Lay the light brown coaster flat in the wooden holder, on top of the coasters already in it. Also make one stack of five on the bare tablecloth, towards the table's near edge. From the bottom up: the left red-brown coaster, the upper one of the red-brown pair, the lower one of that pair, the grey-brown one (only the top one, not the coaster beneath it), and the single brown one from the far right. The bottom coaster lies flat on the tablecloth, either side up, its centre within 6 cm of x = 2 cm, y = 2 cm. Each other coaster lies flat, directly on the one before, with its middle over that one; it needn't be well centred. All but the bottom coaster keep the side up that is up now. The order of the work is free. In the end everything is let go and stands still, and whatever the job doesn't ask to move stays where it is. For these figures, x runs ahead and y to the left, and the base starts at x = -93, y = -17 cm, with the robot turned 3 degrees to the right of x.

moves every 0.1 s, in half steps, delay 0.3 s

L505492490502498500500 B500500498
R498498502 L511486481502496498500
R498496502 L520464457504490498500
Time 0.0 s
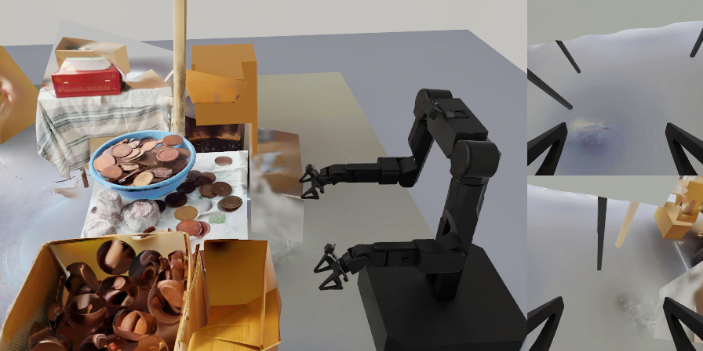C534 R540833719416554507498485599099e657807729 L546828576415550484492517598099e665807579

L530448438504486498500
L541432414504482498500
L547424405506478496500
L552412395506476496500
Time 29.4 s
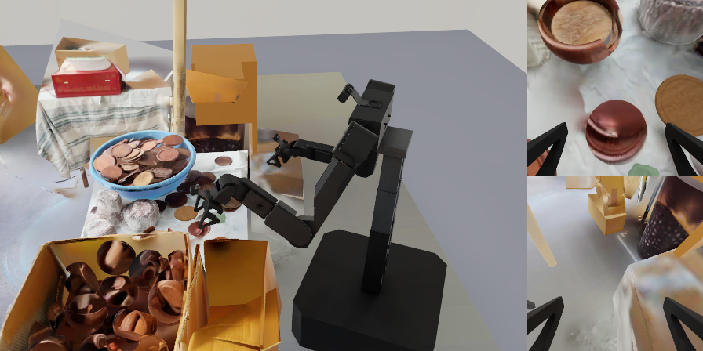C534 R509833789428555542541485590099e618807748 L437792615436575484474499597098e531787591

L504512498
L504506498
L502506499
L502506499
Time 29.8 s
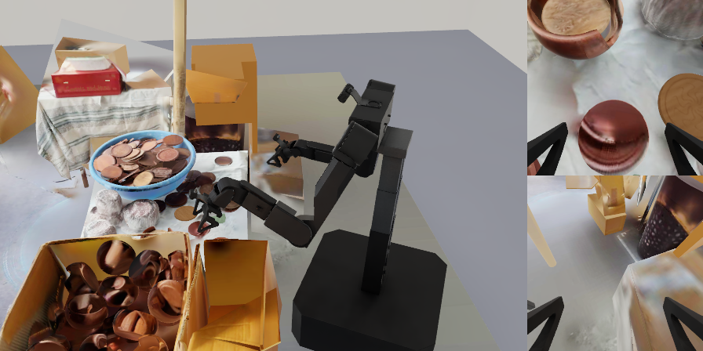C534 R509833789428555542541485590099e618807748 L437795615436575483473499596098e531788593

L502506499
L503506501
L503504501
Le499496492
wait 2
L499494492
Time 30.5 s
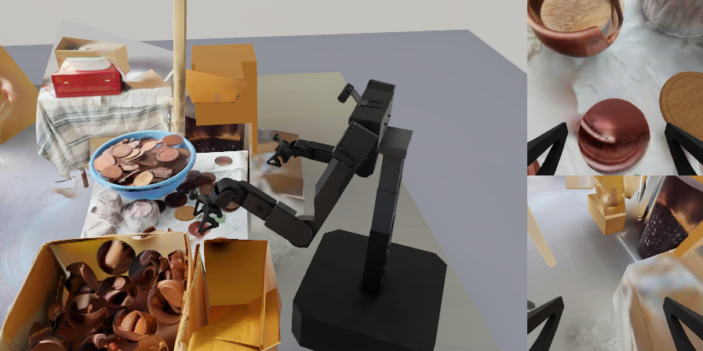C534 R509833789428555542541485590099e618807748 L438796615437576484473498596098e531788593

L499496492
L500496494
hold
hold
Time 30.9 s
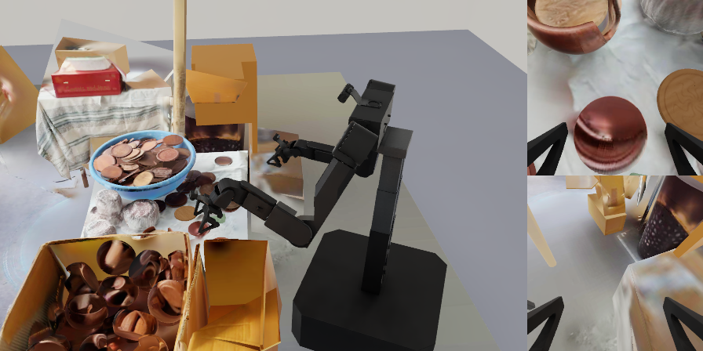C534 R509833789428555542541485590099e618807748 L438796615437576483473499596098e531788593

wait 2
L502506499
L506514498
L506522498
L504524498
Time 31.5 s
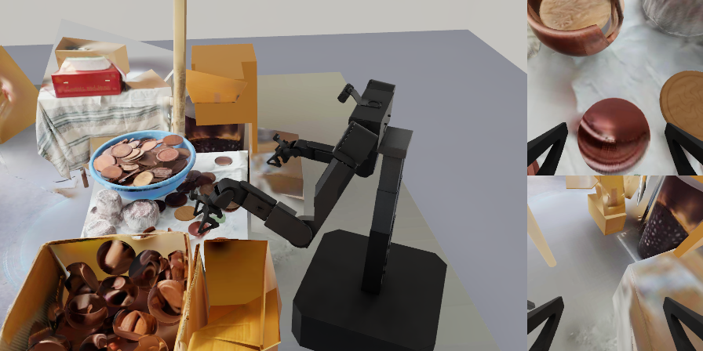C534 R509833789428555542541485590099e618807748 L437796615436575483473499596098e532788592

L500518500
L502518499e500498496
L501514502e498496496
L500508500
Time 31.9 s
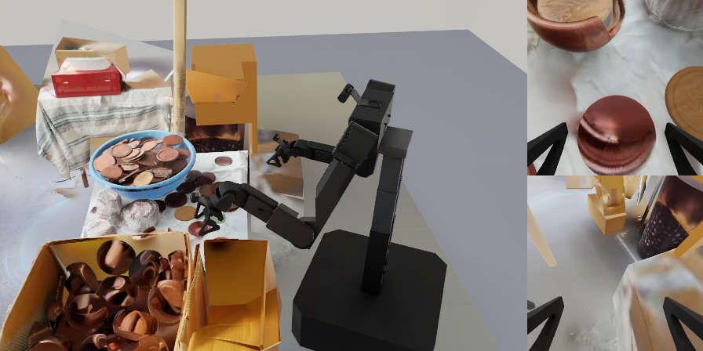C534 R509833789428555542541485590099e618807748 L438799614436575483474500596098e533788591

L498504496
L498504496
L499504498
hold
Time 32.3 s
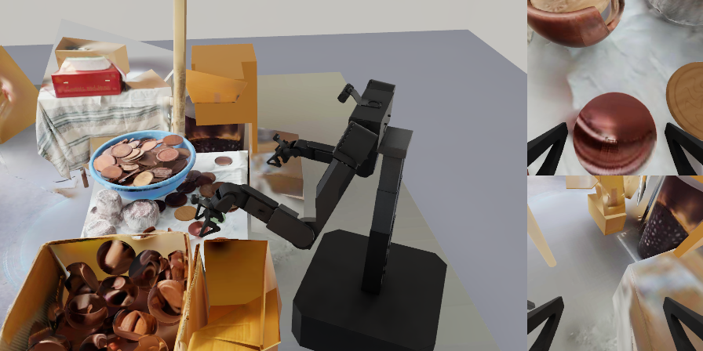C534 R509833789427555542541485590099e618807748 L438800615436575483474499596098e533788591

hold
hold
L500500500499502498469
L498498501497502499469
L497486499498500501481
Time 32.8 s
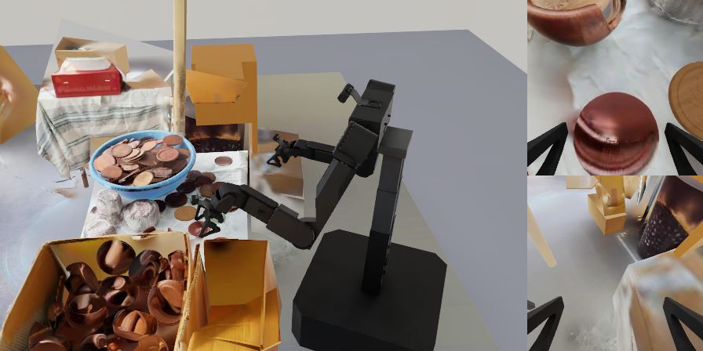C534 R509833789427555542541485590099e618807748 L438801615437576483473499596098e533788591

L498476501500500500486
L511452489500500500486
L518426480499502503486
L542426449499502509490e526468427
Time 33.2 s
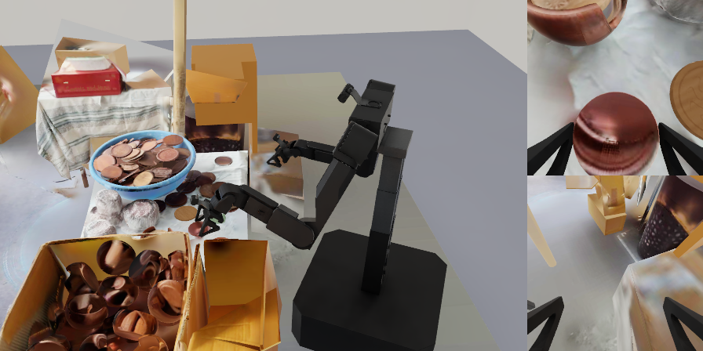C534 R509833789427555542541485590099e618807748 L439801614438577483473500596083e533787589

L564446422499502509490e560468404
L579474407496502506490
L575482420
L560490441
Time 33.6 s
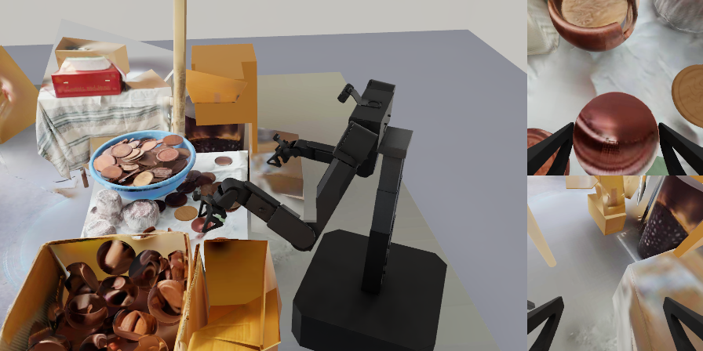C534 R509833789428555542541485590099e618807748 L446792605439577483474501596083e537783580

L549498450e561478449
L526512474e537484470
L511514489
L501510504
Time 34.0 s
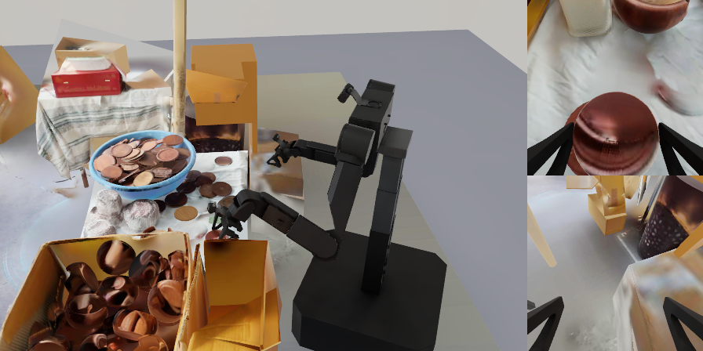C534 R508833789427555542541485590099e618807748 L458794591438577484473499596083e551780567

L502510506
L502510506
L503508503e499498498
L503506503e499498498
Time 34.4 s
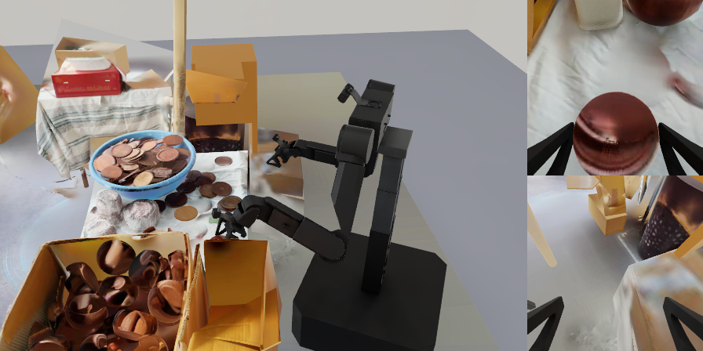C534 R508833789427555542541485590099e618807748 L460796589436575482473501596083e555779564

L504504500
hold
hold
hold
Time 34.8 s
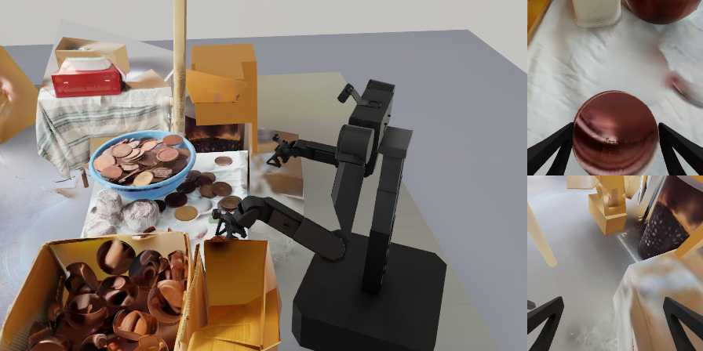C534 R508833789427555542541485590099e618807748 L460796589436575483473499596083e555779564

hold
hold
L500498500500500500518
L498498501500500500518
L498488501500500500515
